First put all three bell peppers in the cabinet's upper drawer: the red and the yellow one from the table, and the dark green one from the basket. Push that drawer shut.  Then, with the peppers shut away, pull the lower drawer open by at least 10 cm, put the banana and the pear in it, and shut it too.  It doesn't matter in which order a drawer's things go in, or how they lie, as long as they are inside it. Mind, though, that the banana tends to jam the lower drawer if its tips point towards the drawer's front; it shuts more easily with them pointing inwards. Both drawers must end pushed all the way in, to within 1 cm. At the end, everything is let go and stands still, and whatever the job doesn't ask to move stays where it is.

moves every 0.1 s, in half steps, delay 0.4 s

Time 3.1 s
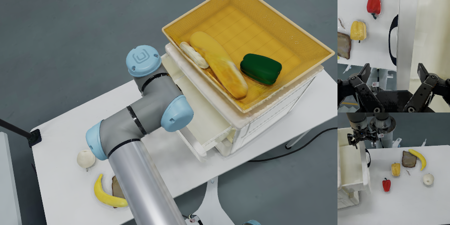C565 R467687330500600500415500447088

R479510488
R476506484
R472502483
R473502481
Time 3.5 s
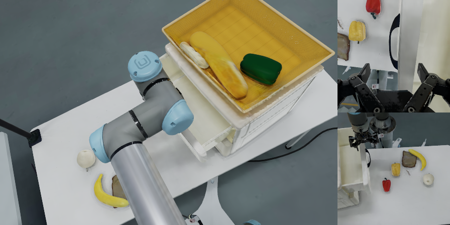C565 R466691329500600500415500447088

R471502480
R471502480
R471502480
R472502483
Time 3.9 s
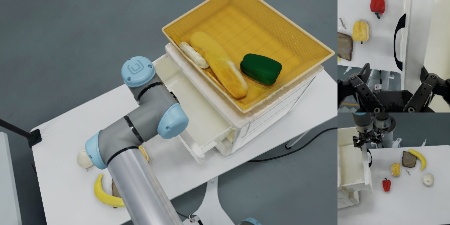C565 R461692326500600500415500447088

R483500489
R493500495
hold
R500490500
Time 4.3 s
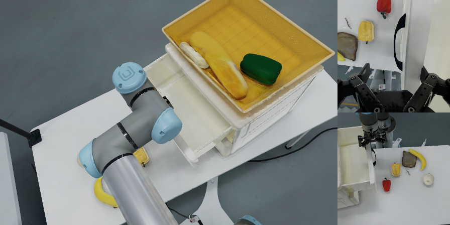C565 R456692323500600500415500447088

R504478501
R505468504
R507466505
R507468505
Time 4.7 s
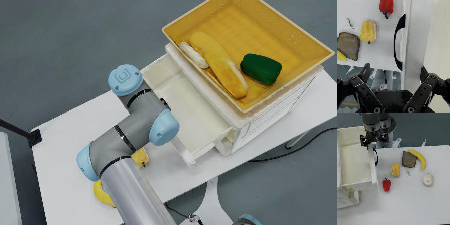C565 R456692322500600500415500447088

R509468505
R510470508
R512468509
R507480505
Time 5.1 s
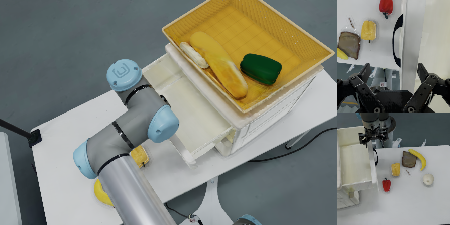C565 R456687323500600500416500446088

R503492503
hold
hold
hold
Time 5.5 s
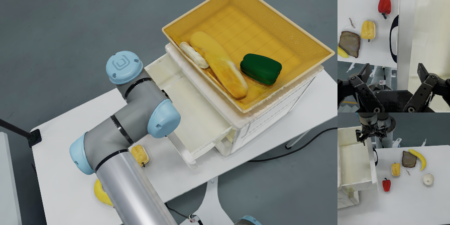C565 R458681324500600500416500446088

hold
R515488510
R555454530500496500500
R610414553500494500500
R655384559500492500500
R674378549500492500500
R660392529502492501500
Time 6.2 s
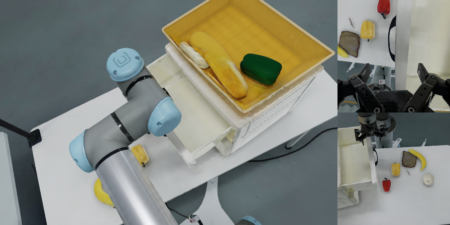C565 R462678326500600500416500446088

R613428513502494501500
R552468503
R513492499
hold
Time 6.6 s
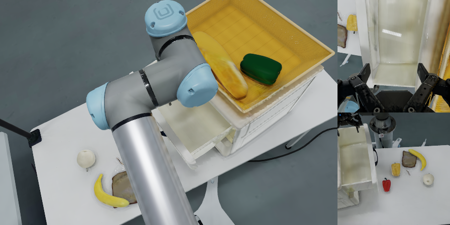C565 R487659335500600500418500442088

hold
hold
R509500505500498500500
R530500522498492499500
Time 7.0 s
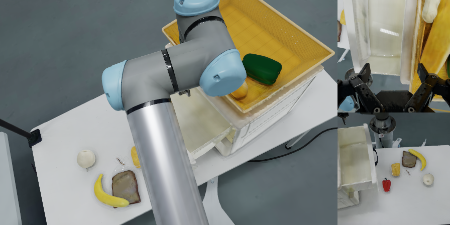C565 R498652336500600501420500441088

R565504544498484499500
R597508561498476499500
R624512569500472500500
R641514569500470500500
R648520561500470500500
R639522547500472500500
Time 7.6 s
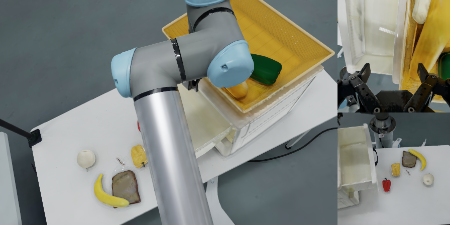C565 R505653341500600500424500435088

R616520534500478500500
R576512520500486500500
R533506508
R508502501
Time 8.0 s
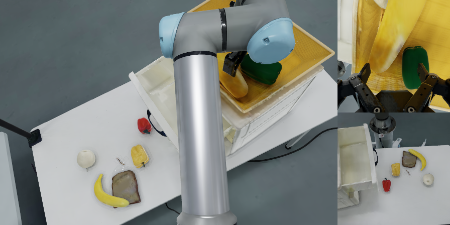C565 R534656353500600500439500421088

hold
hold
hold
hold
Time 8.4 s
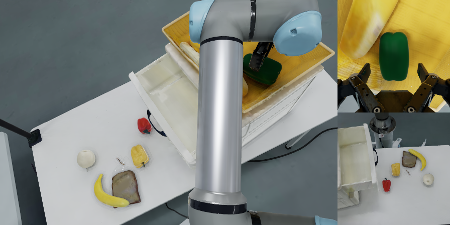C565 R543657356500600500444500417088

R498512499
R497522501
R497528501
R497526501
R498526499
R498524499
R498522499
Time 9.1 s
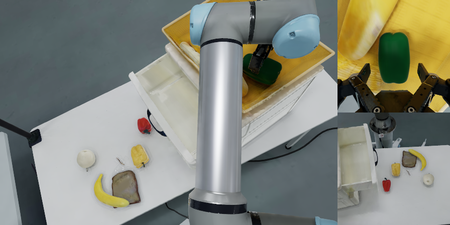C565 R543660356500600500444500417088

R498520499
R497518501
R497514501
R497512501
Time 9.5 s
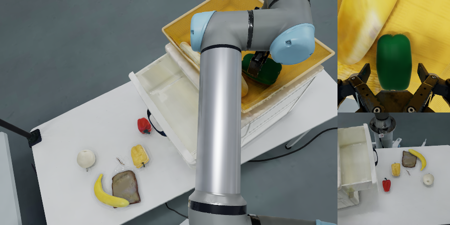C565 R543666356500600500444500417088

R498512499
R498510499
R498508499
R497508501
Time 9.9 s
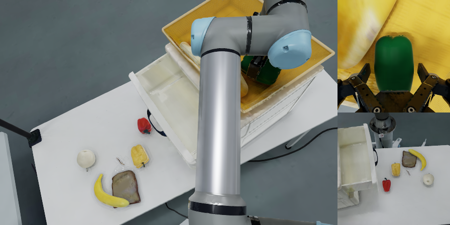C565 R543669356500600500444500417088

R497508501
R497504501
R500502500500500500460
R500502500500500500460
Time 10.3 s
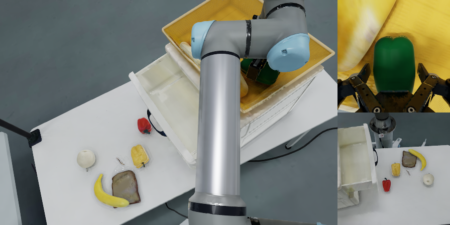C565 R543671356500600500444500417088

R498502499500500500460
R498500499500500500460
R498490499500500500460
R498478499500500500460
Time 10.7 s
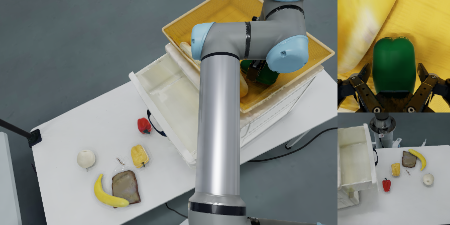C565 R543672356500600500444500417080

R499480502500500500460
R499490502
hold
hold
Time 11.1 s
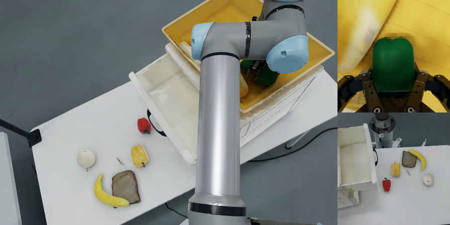C565 R543670355500600500444500417066

hold
R496474500
R490420498
R484376492
R485388488
R491442490
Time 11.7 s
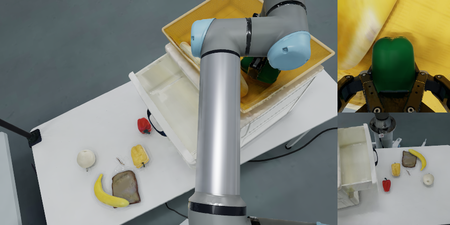C565 R543668356500600500444500417066

R497486497
hold
hold
hold
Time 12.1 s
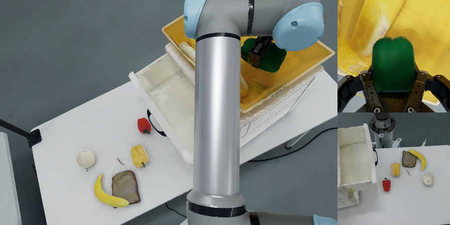C565 R541650354500600500444500417066

R469498492500488500490
R396494464499456497490
R310490421500414496490
R266496374502384494490
R277510349502378494490
R327522353502392494490
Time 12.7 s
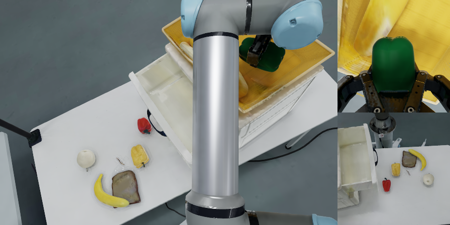C565 R534650352500600499452499412066

R395522394501426496490
R457512449501464498490
R492502488501492498490
hold
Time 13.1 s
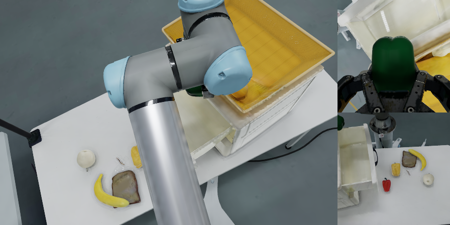C565 R498651331503600501514500401066

hold
hold
hold
R499510504
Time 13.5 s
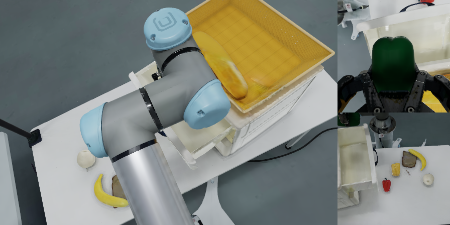C565 R488653321505600502537500407066

R496546516500494500490
R492598531500490500490
R494646538500486500490
R498678533500484500490
R504692519498482499490
R509688504498484499490
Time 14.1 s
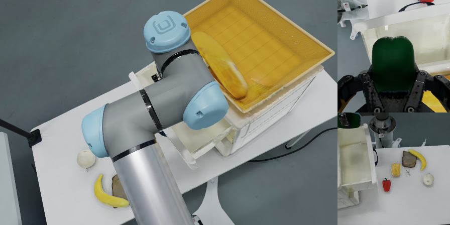C565 R488658323505600503539501408066

R514668490499486497490
R515634484501488498490
R512586485501492498490
R505538493
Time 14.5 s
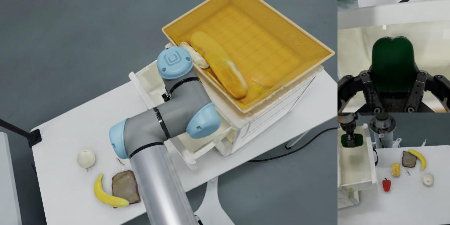C565 R487690328505600503549500413066

R503510499
hold
hold
hold
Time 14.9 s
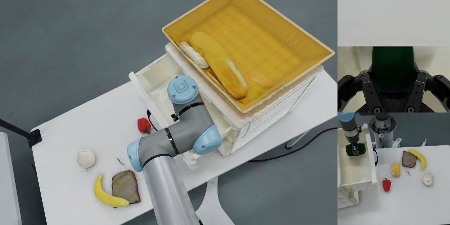C565 R489712326505600503554500416066

R502506501
R500512500
R501514498
R501514498
R500512500
R500510500
R500508500500500500516
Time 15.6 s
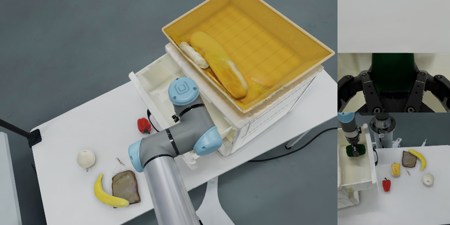C565 R490714326505600503554500416066

R501508498500500500516
R501506498500500500516
R501502498500500500510
R498488499
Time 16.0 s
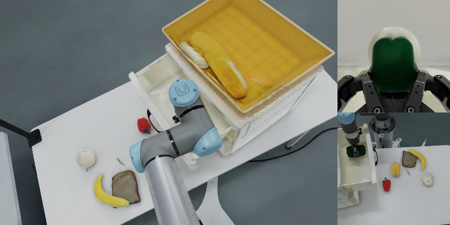C565 R490715326505600503554500416066

R498476499
R498478499
R498490499
hold
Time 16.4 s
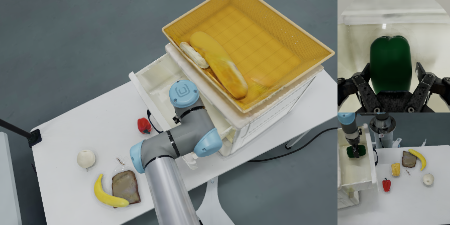C565 R490716326505600503554500416082

hold
R491480501499498502500
R472436500499492502500
R449380493499486502500
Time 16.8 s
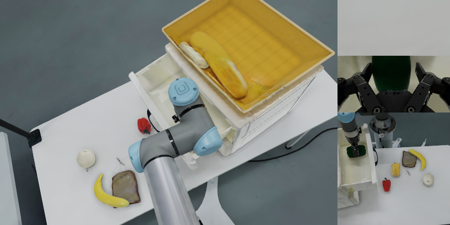C565 R490713326505600503554500416082

R439344481500484500500
R447348471500484500500
R464390476499490502500
R483448487
R495488496
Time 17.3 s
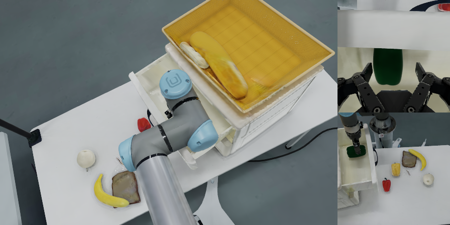C565 R484699325505600503559500419082

hold
hold
hold
hold
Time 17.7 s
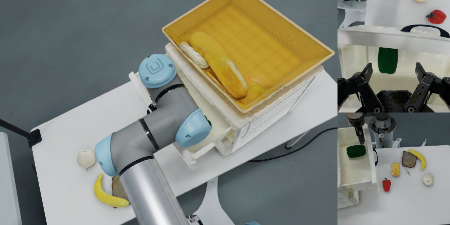C565 R478682322504600503563500423082

R451498516498482499500
R341498540498446499500
R236502547496414500500
R249508528497422501500
R364508508497458501500
R463504501500490500500
hold
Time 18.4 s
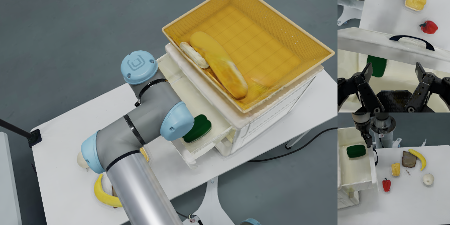C565 R461682326503600503578499437082

hold
hold
hold
R495514502500494500500
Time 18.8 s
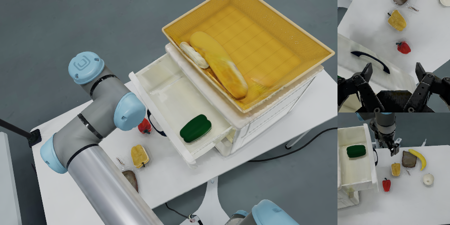C565 R437683328502600502591499459082

R480554503498480499500
R461612496498462499500
R450662485497444501500
R451692471497434501500
R463702458496428500500
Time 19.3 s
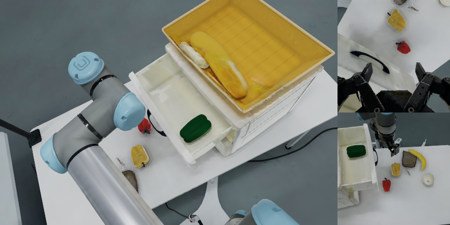C565 R436685328502600503593499463082

R476692444496430500500
R491668441497434501500
R500630444497448501500
R504582461498466499500
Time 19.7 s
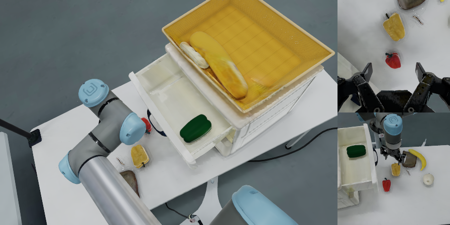C565 R428713325501600502600499496082

R503536482498486499500
R500510496
hold
hold
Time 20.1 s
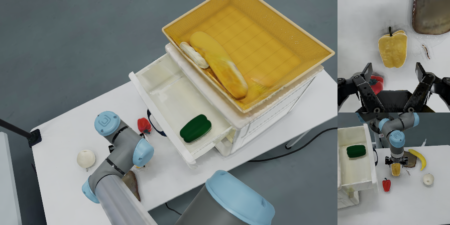C565 R426742315500600500594500534082

hold
R501512498500500500505
R501524498500500500505
R503534499
R503534499
R503530499
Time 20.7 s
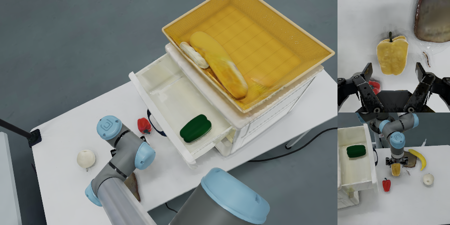C565 R426745314500600500593500537082

R503528499
R500524500
R501522498
R501520498
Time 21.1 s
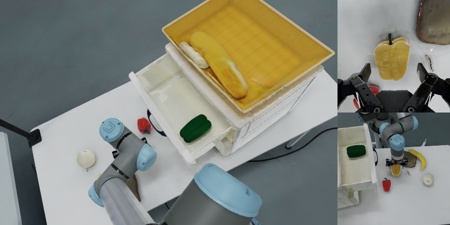C565 R426751314500600500593500537087

R503518499
R502516501
R503514499
R503514499
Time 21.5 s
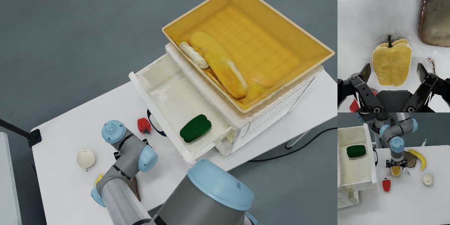C565 R426754314500600500593500537087

R503512499
R500512500
R503510499
R503508499
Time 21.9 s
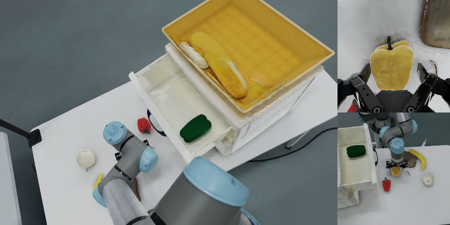C565 R426757313500600500593500537087

R503506499500500500460
R500506500500500500460
R500504500500500500460
R502502501500500500460
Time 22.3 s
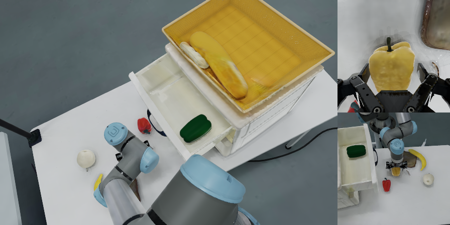C565 R426759314500600500593500537087

R503490499500500500460
R503478499500500500460
R503480499500500500460
R499488502
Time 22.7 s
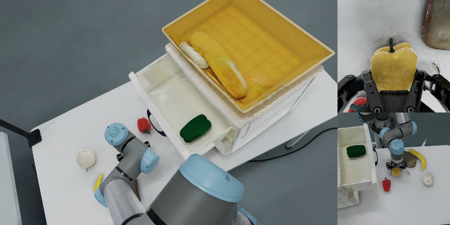C565 R426759314500600500593500537062

hold
hold
R498490506500502500490
R494464515500508500490
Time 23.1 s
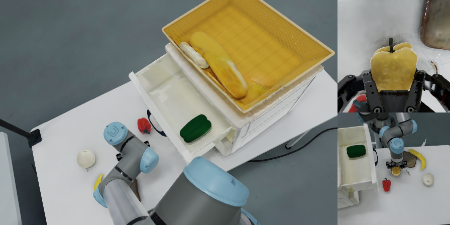C565 R426757313500600500593500537062

R489428528500518500490
R489388539500526500490
R494356543500532500490
R503328542500536500490
R515310534499538502490
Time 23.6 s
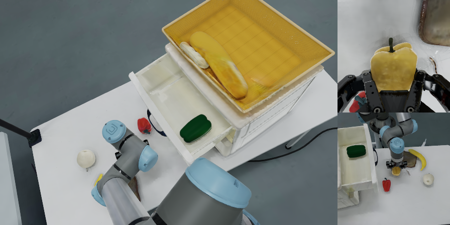C565 R426753315500600500594500534062

R528300521499538502490
R543302506502538501490
R550316493500534500490
R553342486500530500490
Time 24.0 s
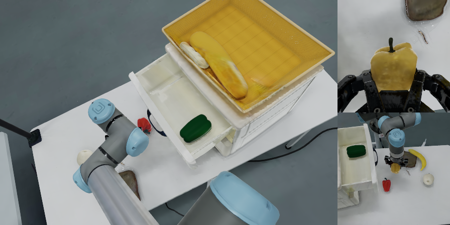C565 R425726322500600500599500515062

R544380485499522502490
R530424488502516501490
R513466494500506500490
R503492497
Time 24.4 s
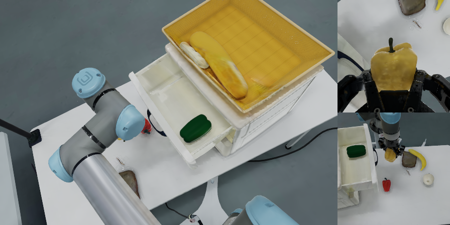C565 R433691323500600500600500492062

hold
hold
hold
R516500521500512500490
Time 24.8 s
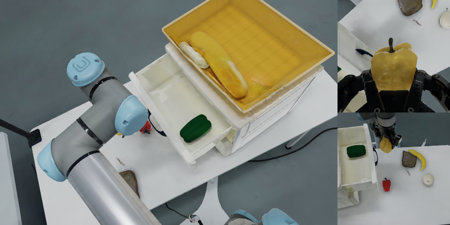C565 R437678321499600500599501483062

R556496573500542500490
R612492633502578501490
R660492664500600500490
R673498652500598500490
R635500605500570500490
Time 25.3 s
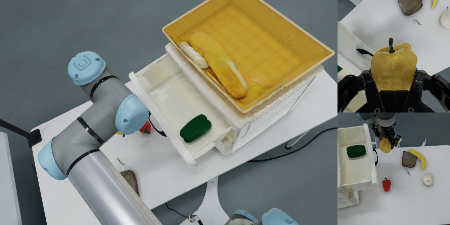C565 R441678326499600500597500475062

R566502547500534500490
R517500513500508500490
hold
hold
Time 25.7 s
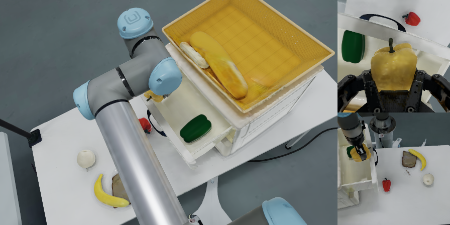C565 R469677352499600500567501425062

hold
R496522509
R487576527
R479644543
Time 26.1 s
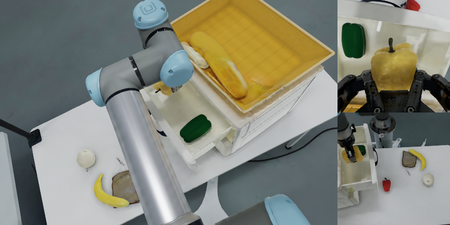C565 R471677354499600500564501423061

R478684545
R483678532
R490628515
R496562505
R497516501
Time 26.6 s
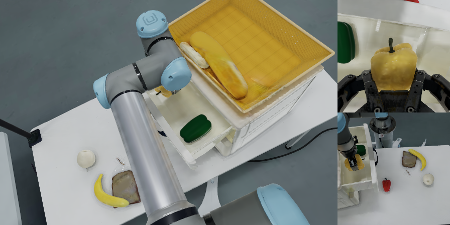C565 R469693359499600501564501423061

hold
hold
hold
R500506500
